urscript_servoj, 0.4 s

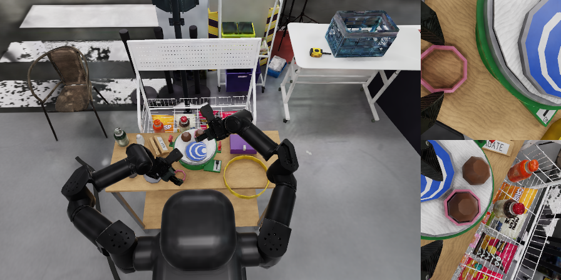R joints -83 -25 73 -73 -111 65 -37, 610 -25 247, 46 28 -84, 52 -86 0, 83. L joints -73 52 -83 -113 87 63 11, 436 119 112, 24 -34 -91, -81 -59 0, 67. Camera -147 -31 1361, 54 -1 -84, -2 -100 1
servoj([-1.4534, -0.4330, 1.2701, -1.2693, -1.9316, 1.1309, -0.6405]) # right
rq_move(29) # right
servoj([-1.2707, 0.9119, -1.4453, -1.9691, 1.5233, 1.1002, 0.1876]) # left
rq_move(73) # left

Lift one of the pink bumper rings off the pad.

servoj([-1.4561, -0.4041, 1.2784, -1.2438, -1.9039, 1.1180, -0.6218]) # right
rq_move(31) # right
servoj([-1.2646, 0.9107, -1.4495, -1.9637, 1.5105, 1.0922, 0.1806]) # left
rq_move(89) # left
